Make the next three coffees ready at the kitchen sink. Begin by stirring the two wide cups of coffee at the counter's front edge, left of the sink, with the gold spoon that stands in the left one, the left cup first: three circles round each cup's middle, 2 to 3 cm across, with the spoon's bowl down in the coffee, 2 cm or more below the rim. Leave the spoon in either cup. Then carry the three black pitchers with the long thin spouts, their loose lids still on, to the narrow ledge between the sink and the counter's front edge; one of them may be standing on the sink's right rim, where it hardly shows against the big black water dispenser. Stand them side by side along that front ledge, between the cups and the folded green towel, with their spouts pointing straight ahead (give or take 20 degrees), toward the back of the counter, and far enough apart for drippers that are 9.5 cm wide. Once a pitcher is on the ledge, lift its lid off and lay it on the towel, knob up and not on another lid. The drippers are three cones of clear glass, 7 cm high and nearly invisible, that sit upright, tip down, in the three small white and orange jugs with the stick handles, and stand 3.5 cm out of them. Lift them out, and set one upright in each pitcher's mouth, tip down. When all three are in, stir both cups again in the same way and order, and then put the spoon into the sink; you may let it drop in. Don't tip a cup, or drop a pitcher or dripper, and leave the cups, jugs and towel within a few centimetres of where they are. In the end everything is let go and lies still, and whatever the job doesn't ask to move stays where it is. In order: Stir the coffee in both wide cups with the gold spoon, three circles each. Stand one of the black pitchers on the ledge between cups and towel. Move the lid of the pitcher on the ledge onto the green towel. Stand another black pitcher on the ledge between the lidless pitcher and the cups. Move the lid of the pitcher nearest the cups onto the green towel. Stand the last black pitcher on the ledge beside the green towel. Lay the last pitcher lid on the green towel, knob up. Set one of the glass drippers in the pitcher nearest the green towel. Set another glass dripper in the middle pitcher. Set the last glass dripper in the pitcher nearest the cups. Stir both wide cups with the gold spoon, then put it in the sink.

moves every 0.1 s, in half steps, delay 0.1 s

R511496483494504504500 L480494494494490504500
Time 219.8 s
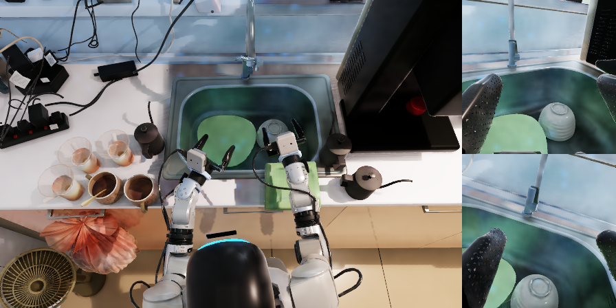C565 R531686366478501598595477521078e547691275 L489685352549493587586490450078e463696266

R523492466488508505500 L461486489489478507500
R541482443481514509500 L437476481483466511500
R550474432477518512500 L425470478479460514500
R556472422475520514500 L412472473475454514500
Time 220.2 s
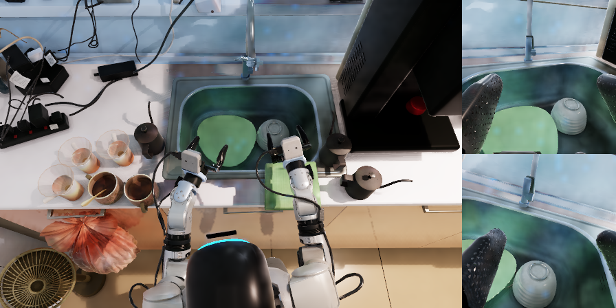C565 R536686359484509598597481518078e549692271 L482682350537501593593491463078e462696265

R556474420475520514500 L404474470473450514500
R556478420475520512500 L387476463473444508500
R554482422473518510500 L371482456472438504500
R548488432475516510500 L358494449474436496500
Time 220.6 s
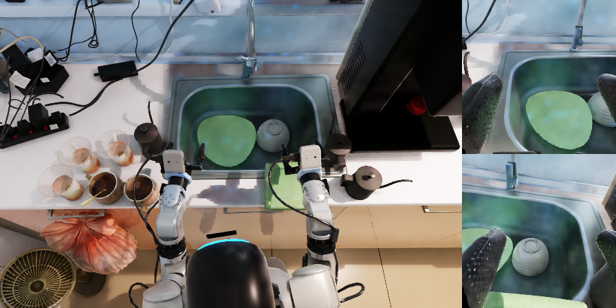C565 R545681346494522597599491508078e550693267 L464676345506516598600495494078e462695268

R539492443477514508500 L356500446477434492500
R529498458484510505500 L393506459483452491500
R520504470488506503500 L434508473489470493500
R516504477490504503500 L446510478492476493500
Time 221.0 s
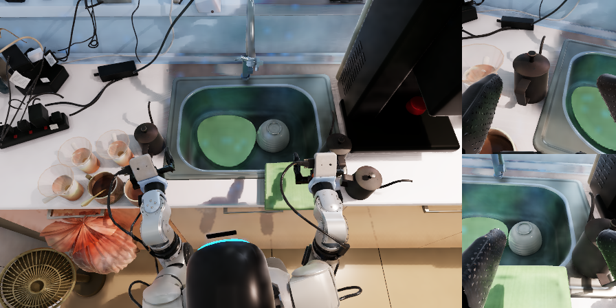C565 R551678337500532595600496501078e551692270 L443675337474527593595492529078e462692273

R510502479490504503500 L440504477494474494500
R506504478489502507500 L416504471497464492500
R501506484492500505500 L443500479492476493500
R507504485492500505500 L436500477489474489500e436486499
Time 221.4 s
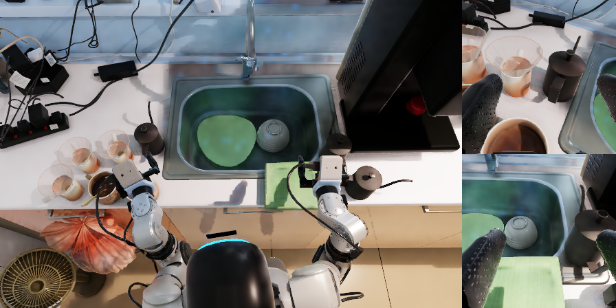C565 R554678333502535593600498498078e558689268 L429676332456530585587489549078e459691273

R514504481490504503500e529486486 L436502475487474489500e432484499
R516504475490504505500 L440500475491476485500
R514500475489504507500 L469500486497488488500
R514498477491504507500 L490504497498496494500
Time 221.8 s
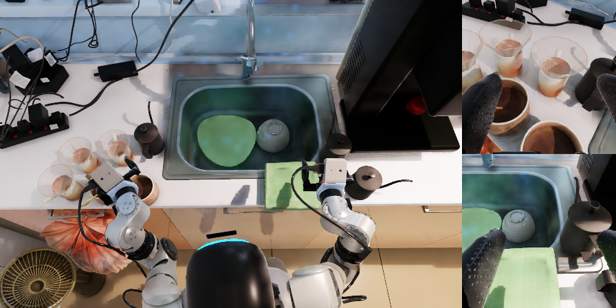C565 R556677330504539592600498496078e562687266 L418676328445536575578489562078e452689273

R509500485494504506500e534478471
R502504494496502506500e522486480
hold
hold
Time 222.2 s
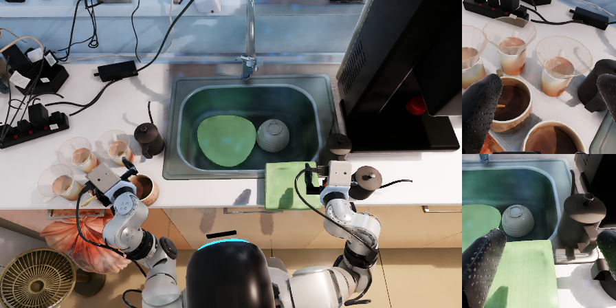C565 R557677328505542591600501495078e566684262 L417676328444537574576488563078e452689274

R506502498
R506502498
R506502498
R506502498
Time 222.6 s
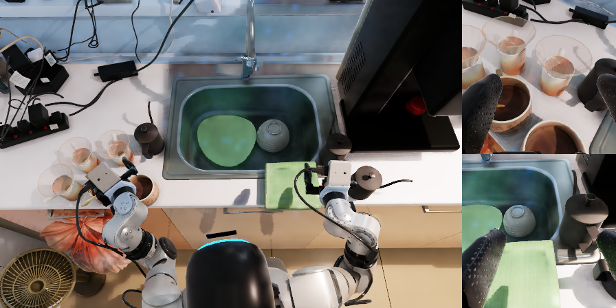C565 R557677328504542591600501495078e567684262 L417676328445538575577488563078e452689274

R504502498
hold
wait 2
L493506485505498490492
L486512471507494483492
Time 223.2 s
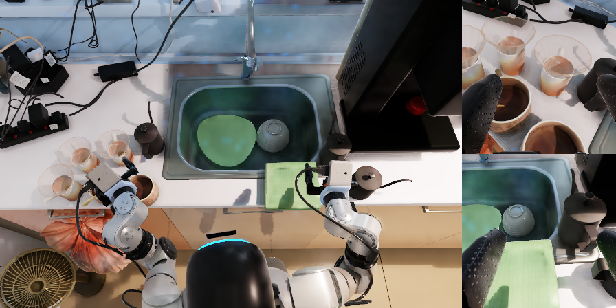C565 R557677328505543590600501494078e567684262 L418676328445538575577487562077e451689273

L476522450512490471482
L473528438517488465486
L465534429522486456479
L460536425526482450485
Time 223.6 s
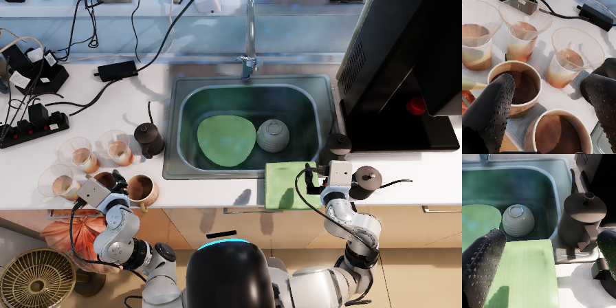C565 R557677328505543590600501494078e567684262 L412681318447542574567467567051e451692268

L457542434529482442485e483526436
L454544444529480440492e481524430
L455540464529480440495
L457536481531480442500
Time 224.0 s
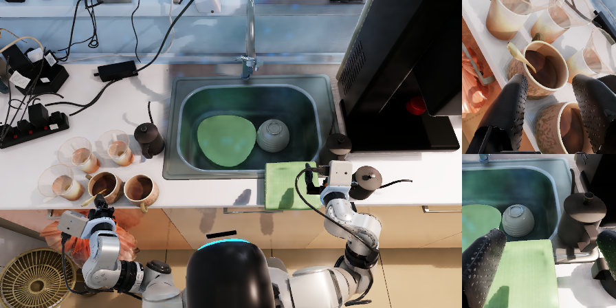C565 R557677328505543590600501494078e567684262 L406688308453547574545441567037e449695260

L461532487524482454500
L469528488517486465500e491502483
L483514493510492481500e493502485
L490506495505496492500
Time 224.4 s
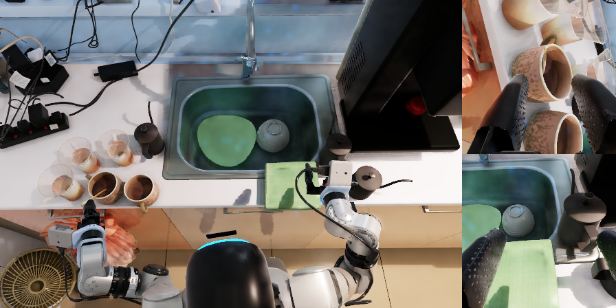C565 R557677328505543590600501494078e567684262 L400694306458549576521423561036e448695259

hold
hold
L498500496
L498502496
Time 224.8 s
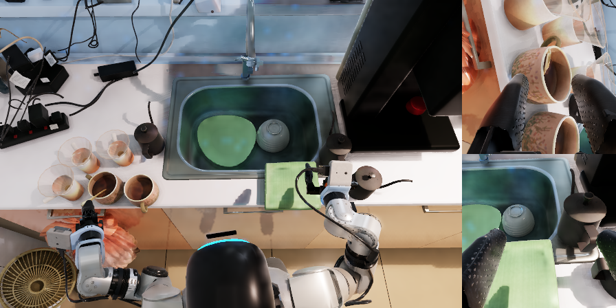C565 R557677328505543590600501494078e567684262 L399694306459549577518422559036e448696258

L498502496
hold
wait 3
L488510519498504502500
L477522540496506504500
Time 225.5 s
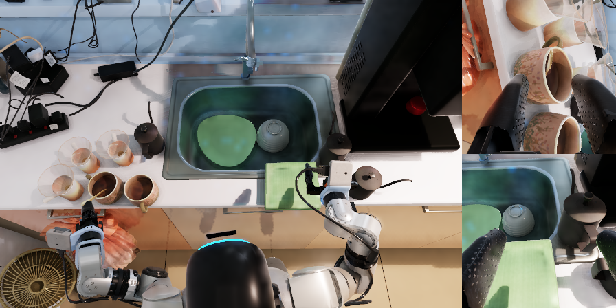C565 R557677328505543590600501494078e567684262 L399694306458549577519422560036e447695257

L474532550494506502500
L478536546494504500500
L486524529498502498464
L495510516500502498464
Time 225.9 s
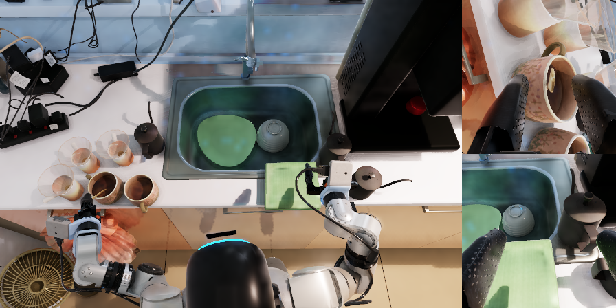C565 R557677328505543590600501494078e567684262 L395698313460550577522424561029e445694259

L500500506500500500479
hold
L500504500
L502504502
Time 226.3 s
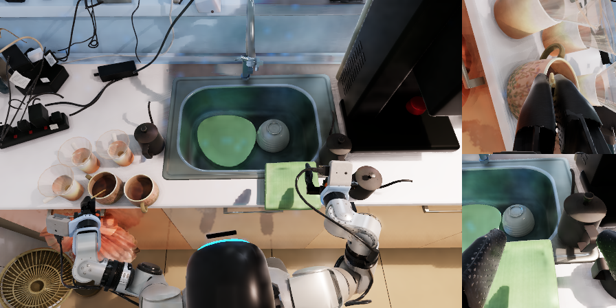C565 R557677328505543590600501494078e567684262 L394698314460549577523423560002e444693259

L503494508491510509498
L505484512484520523498
L508474521477534536498
L514466527474540544498
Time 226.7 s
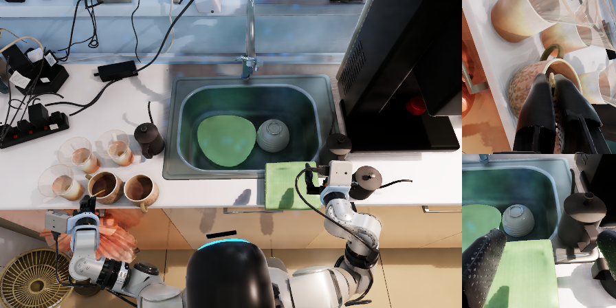C565 R557677328505543590600501494078e567684262 L394697315461551577533430563002e441691259

L518468527470542548498
L522472528470544548498
L526474528470544548498e453458482
L528476528470542548498
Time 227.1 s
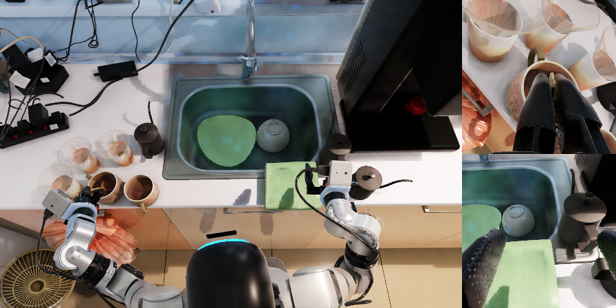C565 R557677328505543590600501494078e567684262 L396690320465554577567457561002e433685258

L532484527472542546498
L534488527472542546498
L530488522474540548498
L530490520474540546498e473448492
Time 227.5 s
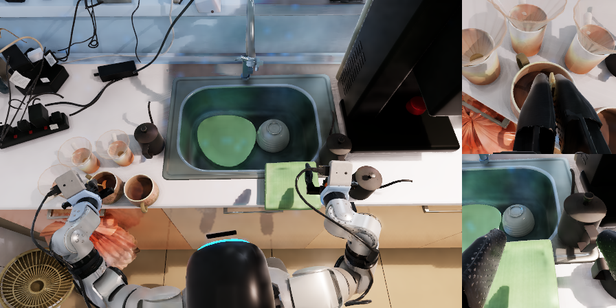C565 R557677328505543590600501494078e567684262 L402688324469558575589491545002e427677256

L523492514481530537498e479456492
L519492514486524527498
L513492511497514512498
L500490504500504506498
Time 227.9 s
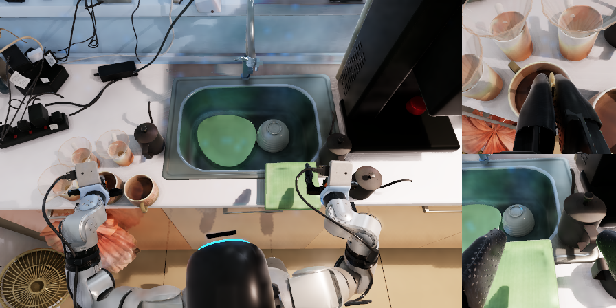C565 R557677328505543590600501494078e567684262 L406688327470562573595516526002e423671255

L494490502
L492490499
L492490499
L492490499
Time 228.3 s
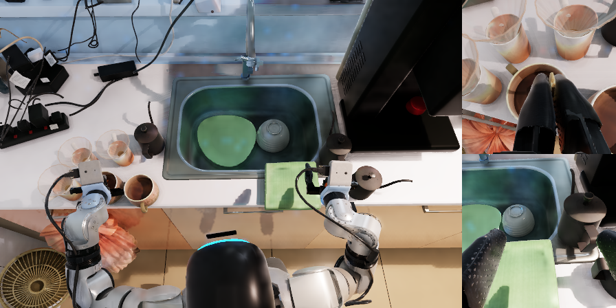C565 R557677328505543590600501494078e567684262 L407688327470562573595518524002e423670255

L492490499
L494490502
L496492502
L498494502
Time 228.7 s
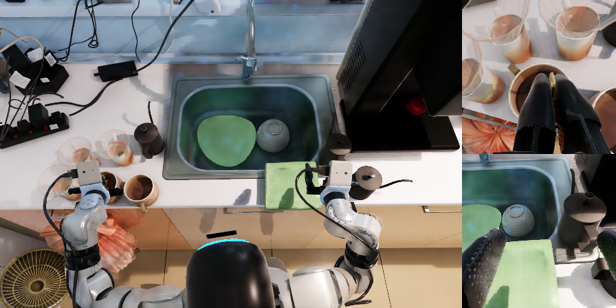C565 R557677328505543590600501494078e567684262 L406687327470562573595517525002e423670255

L500496502
hold
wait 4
L488500499
L474500500
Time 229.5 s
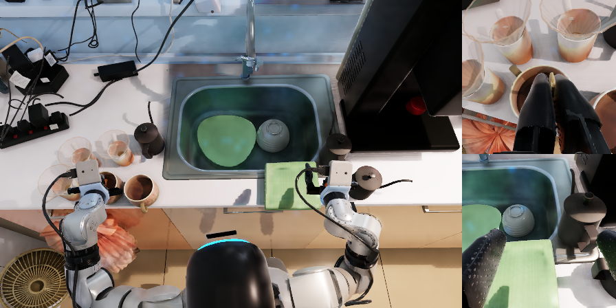C565 R557677328505543590600501494078e567684262 L406686327470561573595517525002e423669255

L468500493
L473506486
L486506479
L492500475
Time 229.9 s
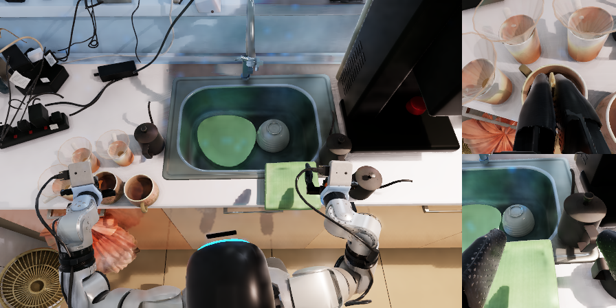C565 R557677328505543590600501494078e567684262 L402687326470562573595517525002e422668253

L504494478
L512494479
L519496485
L527498490
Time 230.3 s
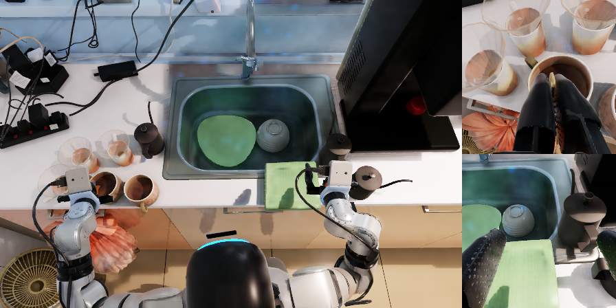C565 R557677328505543590600501494078e567684262 L401686322469561573595518526002e422668250

L528500500
L528500506
L519500514e499494508
L515504519e497488510
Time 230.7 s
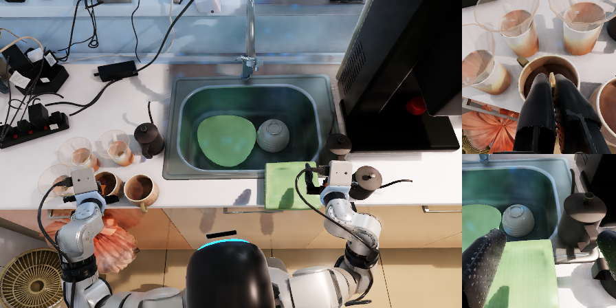C565 R557677328505543590600501494078e567684262 L405685322469560574595517526002e422670251

L506508523
L498508524
L487508515
L475508510
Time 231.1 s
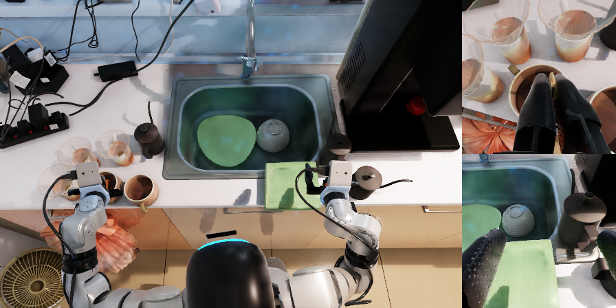C565 R557677328505543590600501494078e567684262 L407686326470560574595517525002e422668253

L472506502
L472504496
L477502486
L482504478
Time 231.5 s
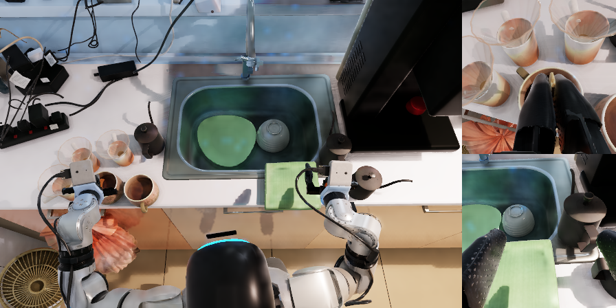C565 R557677328505543590600501494078e567684262 L403686327470561573595517525002e422666253

L492500475
L502494476
L514492481
L519494483
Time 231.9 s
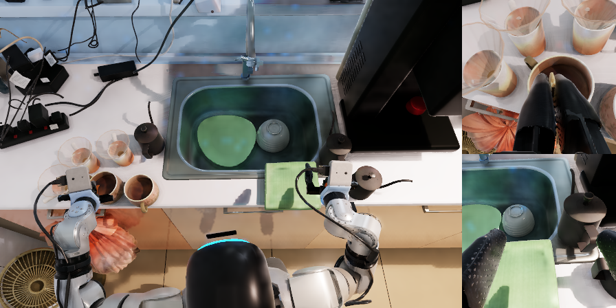C565 R557677328505543590600501494078e567684262 L401687322469561573595518526002e421667249

L525494492
L528500498
L525500508
L521500514
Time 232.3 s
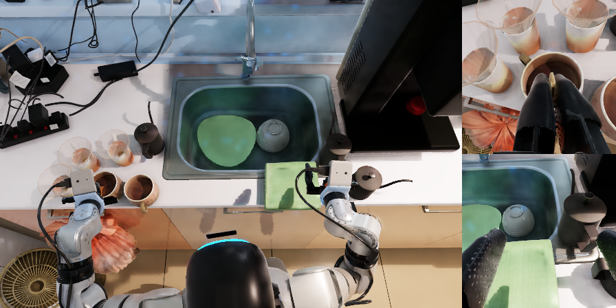C565 R557677328505543590600501494078e567684262 L405686322469560573595518526002e422668249

L513504519
L506510521
L493510517
L485512515
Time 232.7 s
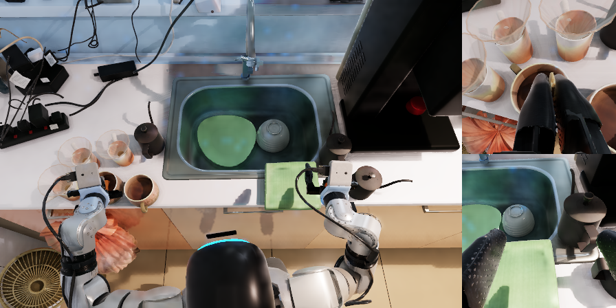C565 R557677328505543590600501494078e567684262 L407685326470560574595517525002e422668252

L477510508
L474506504
L472504494
L477502488
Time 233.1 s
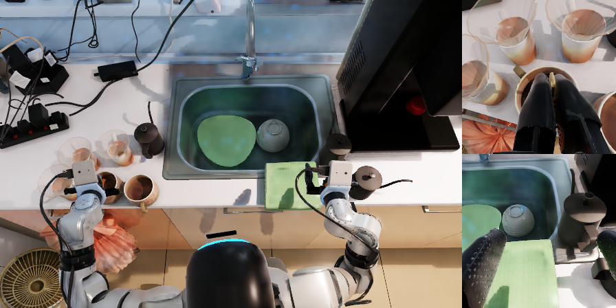C565 R557677328505543590600501494078e567684262 L404686327470561573595517525002e422667253

L484502479
L490498475
L502494478
L512492481
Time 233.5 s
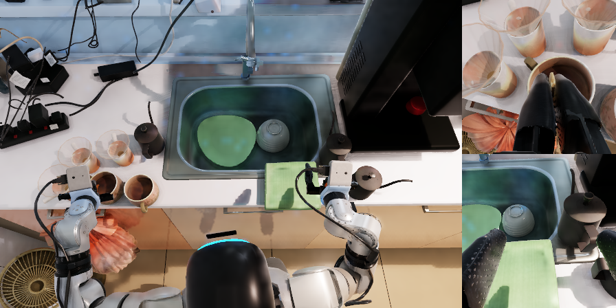C565 R557677328505543590600501494078e567684262 L401687323469562572595518526002e421666250

L519494485
L527498490
L528498500
L526500506
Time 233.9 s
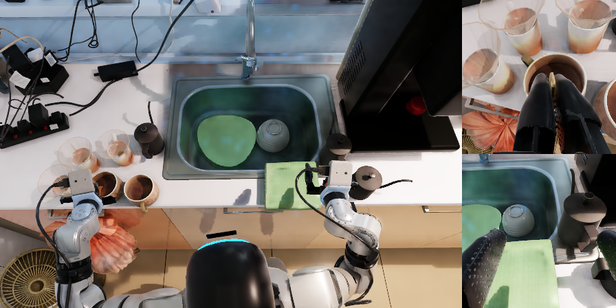C565 R557677328505543590600501494078e567684262 L404686321469560573595518526002e421667248

L519502514
L517506517
L504508520
L494510520
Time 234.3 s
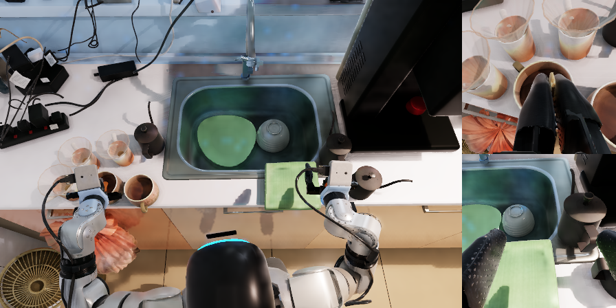C565 R557677328505543590600501494078e567684262 L407685324469559574595517526002e422668251

L485512515
L475508510
L472506502
L472504494
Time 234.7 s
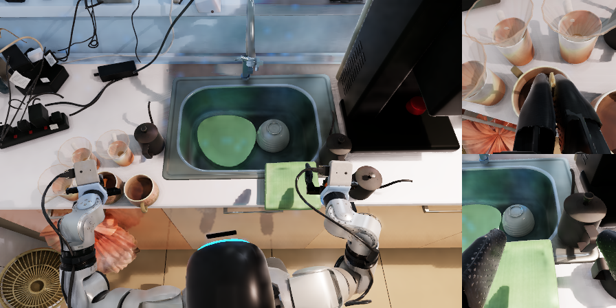C565 R557677328505543590600501494078e567684262 L404686327470561573595517525002e422667253

L477502486
L482504478
L491488485
L500474494
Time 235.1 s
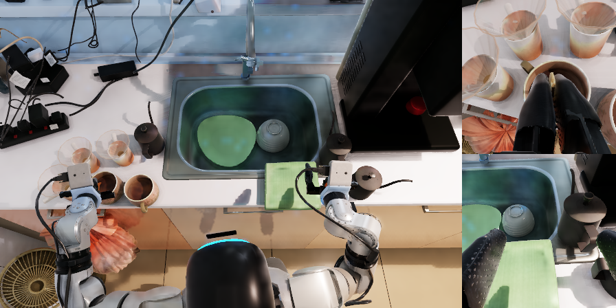C565 R557677328505543590600501494078e567684262 L401687325469562573595517525002e421665252

L512440501
L518416499
L531416494498508498498
L541438487494514498498
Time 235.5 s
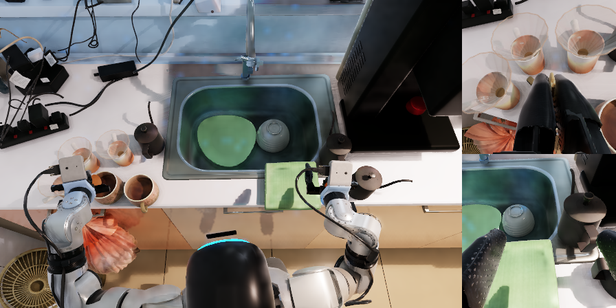C565 R557677328505543590600501494078e567684262 L403673326469558575595518525002e420660253

L568472483492532497498e494456475
L590492481494548498498e493462457
L610508483494560498498
L621502490500566496498
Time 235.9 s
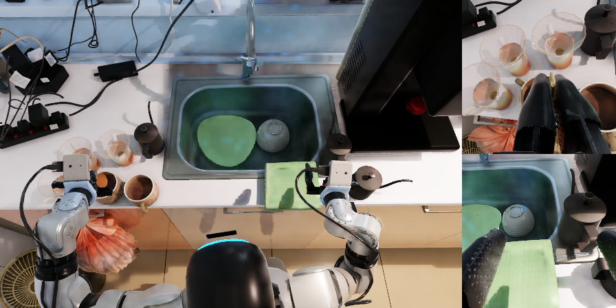C565 R557677328505543590600501494078e567684262 L417669322489562578598517501002e420654250

L593510493504552498498
L564530497504538500498
L536556507504520500498
L515574513504508500498
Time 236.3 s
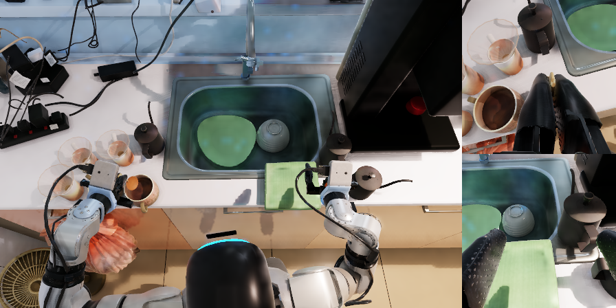C565 R557677328505543590600501494078e567684262 L430673321510562578596515476002e420656247

L501574514
L497566512
L497538508
L498518502
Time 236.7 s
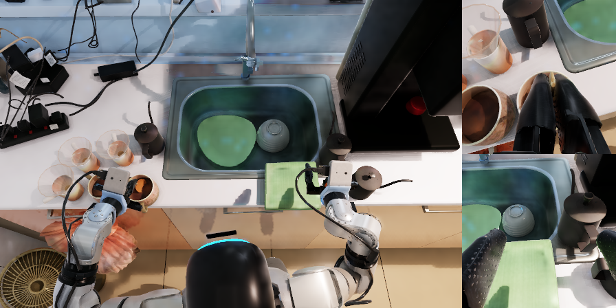C565 R557677328505543590600501494078e567684262 L431685323511560579595516475002e420664246

L498506498
L500506498
hold
L500504498
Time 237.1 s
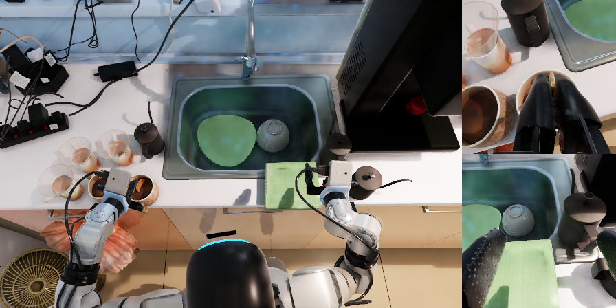C565 R557677328505543590600501494078e567684262 L431686324511560579595516474002e420664246

hold
hold
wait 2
L490500499
L480500500
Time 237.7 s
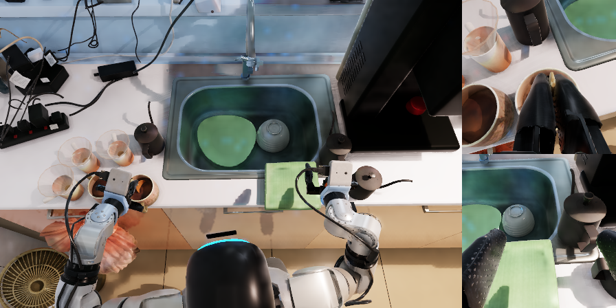C565 R557677328505543590600501494078e567684262 L431686323511561579595516474002e420664246

L472498494
L473496490
L481494482
L487490481
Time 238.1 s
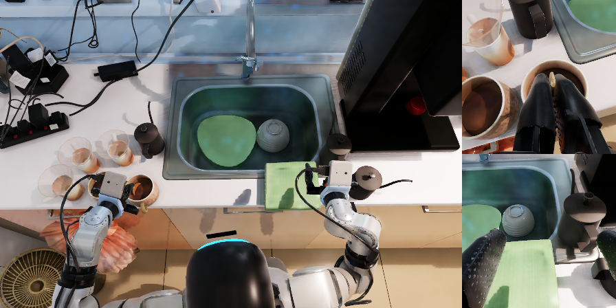C565 R557677328505543590600501494078e567684262 L428688321511561578595515474002e420664243

L500488480
L510488481
L519492487
L525494492
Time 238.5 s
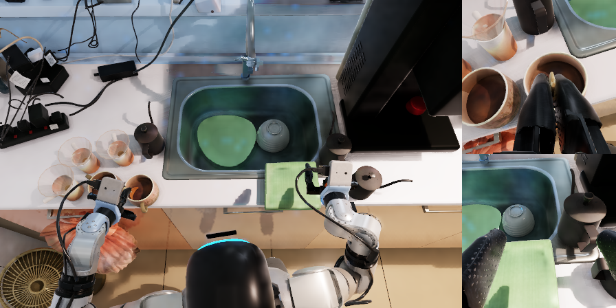C565 R557677328505543590600501494078e567684262 L427687318510561579595516475002e421664240

L526498500
L526498506
L521502514
L517508517
